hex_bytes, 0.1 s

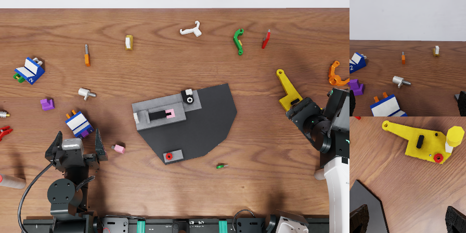R 340 727 247, 9 84 54, 68 35 -65, 72. L -249 739 202, -9 13 99, 100 4 9, 95. Camera 908, 0 95 32, 100 0 0

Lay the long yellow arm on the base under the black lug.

84381483B7927C08B94E8800800800800800800000
